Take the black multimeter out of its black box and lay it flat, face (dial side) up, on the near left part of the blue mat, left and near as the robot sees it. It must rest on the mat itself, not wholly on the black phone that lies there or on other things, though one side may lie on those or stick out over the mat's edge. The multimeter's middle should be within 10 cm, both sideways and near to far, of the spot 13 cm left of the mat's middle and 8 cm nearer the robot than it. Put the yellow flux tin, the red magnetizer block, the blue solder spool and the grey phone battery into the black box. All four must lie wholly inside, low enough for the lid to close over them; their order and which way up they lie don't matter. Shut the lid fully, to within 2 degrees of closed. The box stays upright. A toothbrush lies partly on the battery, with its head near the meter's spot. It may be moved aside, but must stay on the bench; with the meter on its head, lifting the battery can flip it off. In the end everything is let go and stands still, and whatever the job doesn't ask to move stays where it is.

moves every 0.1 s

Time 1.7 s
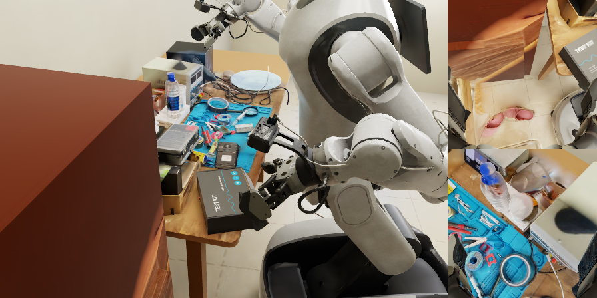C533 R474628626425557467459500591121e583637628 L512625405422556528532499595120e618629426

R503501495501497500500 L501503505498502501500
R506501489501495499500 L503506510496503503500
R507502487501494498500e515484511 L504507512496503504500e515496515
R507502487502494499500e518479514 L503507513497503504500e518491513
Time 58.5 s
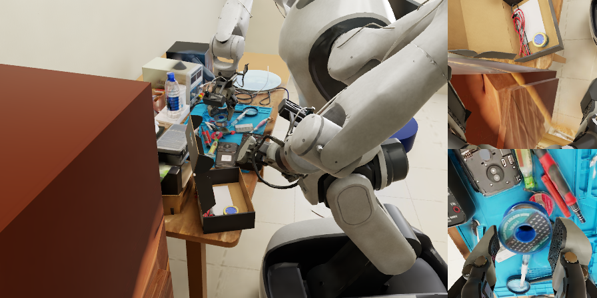C533 R499676565494598483408501538054e526566634 L522633438467564570587550495120e600539407

R498499463500482500490
R498499463501484500490
R500499470501487500490
R501500470500489500490
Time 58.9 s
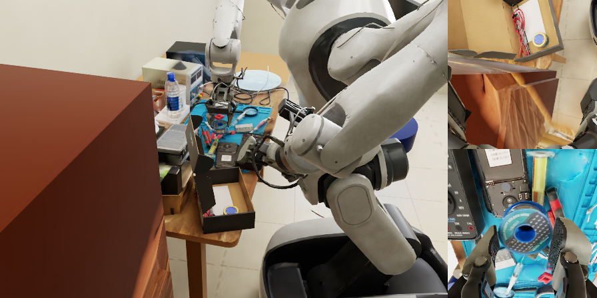C533 R498675551497598483402500518054e515564623 L522633438467564570587550495120e600539407

R502500466500489500490
R502500462500488500490
R501500476500492500490
R501501476500494500490
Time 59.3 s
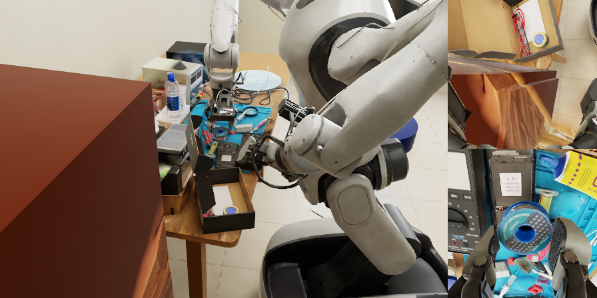C533 R499675540499598482400500506054e508564612 L522633438467564570587550495120e600539407

R502501469500493500490
R503500462500491500490
R503500476500494500490e490507482
R502500475500494500490e491508482
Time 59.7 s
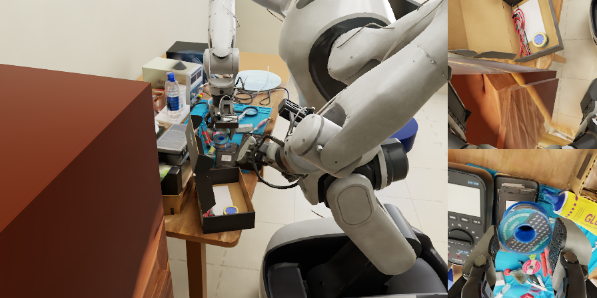C533 R500675528501598483400500496054e503566603 L522633438467564570587550495120e600539407

R503501468500493500490
R503500461499491500490
R503501476500494499490
R502501476500496500490
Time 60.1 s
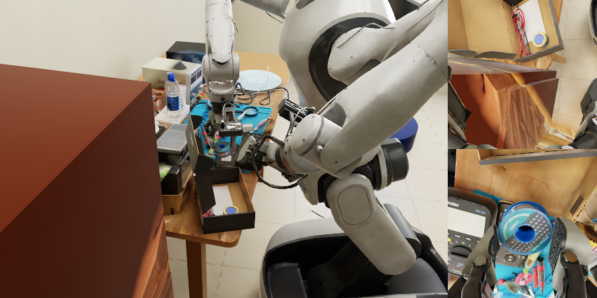C533 R500675517502598483401500487054e500568593 L522633438467564570587550495120e600539407

R503501468500496500490
R504500461499495500490
R503500475500497500490
R503500476
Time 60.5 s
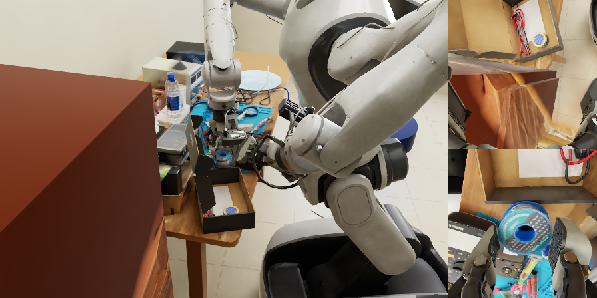C533 R501675506503598482401500483054e498570584 L522633438467564570587550495120e600539407

R503500468
R504500461
R504500475
R504500475e503498475
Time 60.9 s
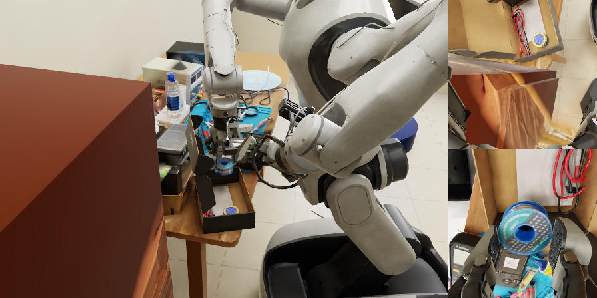C533 R503675494503598483401500483054e498572572 L522633438467564570587550495120e600539407

R503501468e505498468
R502500462
R502500476
R504509478
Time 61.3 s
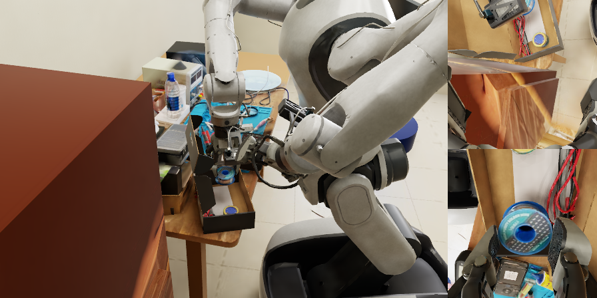C533 R503675482503598483401500483054e500573562 L522633438467564570587550495120e600539407

R503518474
R504517477
R504524489
R501533497e504515486
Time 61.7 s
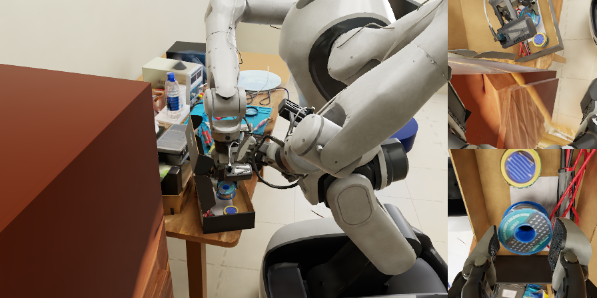C533 R504684475503598482401500483054e501579554 L522633438467564570587550495120e600539407

R502524501e503507490
R502513501
R500509499
R500509500
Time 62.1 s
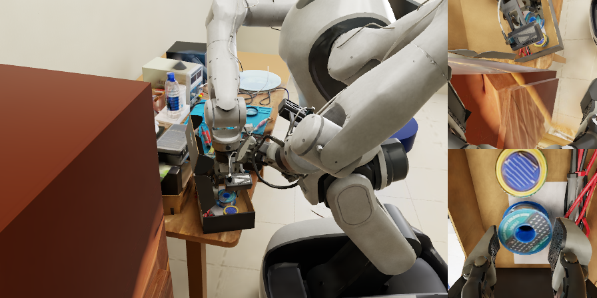C533 R504690476503598483401500483054e502582552 L522633438467564570587550495120e600539407

R501506500
R501503500500499500514
R500501500500499500512
R500501500500499500509
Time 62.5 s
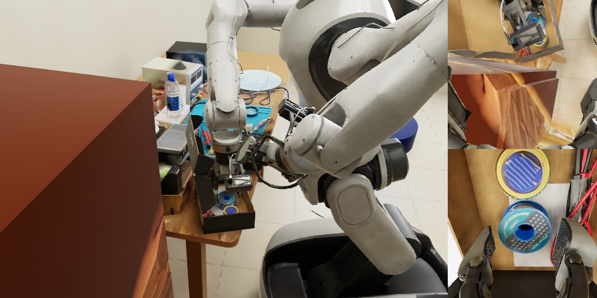C533 R504691476503598483402500483064e502583551 L522633438467564570587550495120e600539407

hold
hold
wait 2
R500489500
R500477500
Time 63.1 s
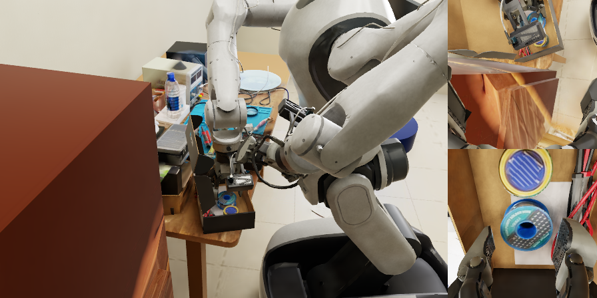C533 R505689476504599483402500482065e502581552 L522633438467564570587550495120e600539407

R498467499
R497463499
R497476499
R498490499
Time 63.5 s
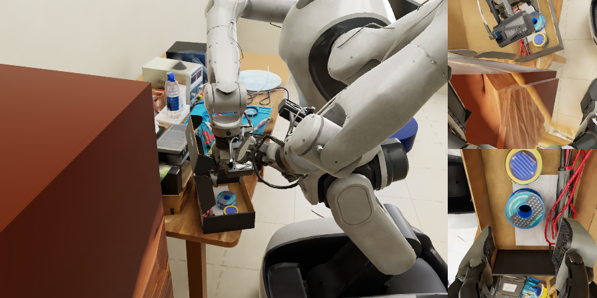C533 R504678475503598483402500482065e502575554 L522633438467564570587550495120e600539407

hold
hold
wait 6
R498500515
R497499530502501500500
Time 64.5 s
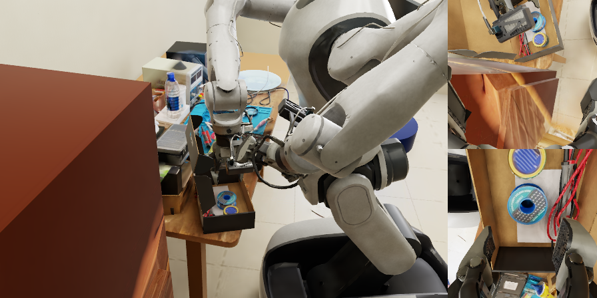C533 R505678477504598482402500482065e502574556 L522633438467564570587550495120e600539407

R495499529
R496499529502500501500
R496500534502500501500
R495500539503500501500
